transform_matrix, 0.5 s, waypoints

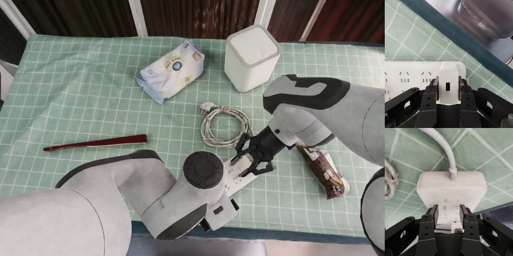R 420 -151 50, -41 62 -67, -83 -55 0, 34. L 314 -40 70, 0 0 -100, -56 83 0, 24. Camera 182 -33 863, 41 3 -91, 2 -100 -2
right matrix: 0.371 -0.834 -0.407 0.420 -0.560 -0.551 0.618 -0.151 -0.741 -0.001 -0.672 0.050; gripper: 0.034
left matrix: -0.830 -0.558 0.002 0.314 -0.558 0.830 -0.001 -0.040 -0.001 -0.002 -1.000 0.070; gripper: 0.024

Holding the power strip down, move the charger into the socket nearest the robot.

right matrix: 0.373 -0.834 -0.406 0.418 -0.564 -0.552 0.614 -0.152 -0.736 0.000 -0.677 0.044
left matrix: -0.830 -0.558 0.001 0.314 -0.558 0.830 0.000 -0.039 -0.001 0.000 -1.000 0.065; gripper: 0.000
